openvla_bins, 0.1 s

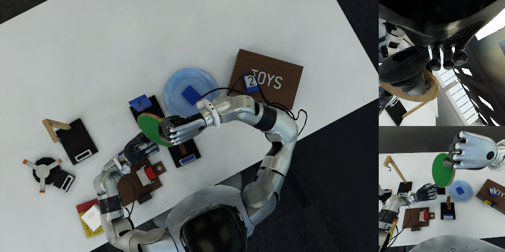R -69 -4 1033, -81 -20 55, 52 -67 52, 7, tips -3 -79 132, -4 -100 129, 5 -76 88, 19 -80 86, 30 -85 75. L -106 37 1140, 51 -21 -84, 53 -69 49, 38, tips -4 71 136, -5 122 135, 7 79 84, 22 81 85, 36 82 77. Camera 1339, 0 -7 -100

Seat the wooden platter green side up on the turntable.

128 128 128 128 128 128 0 128 128 128 128 128 128 128 128 128 128 128 128 128 128 128 130 127 124 129 127 127 107 128 128 128 128 128 128 128 128 128 128 128 128 128 128 128
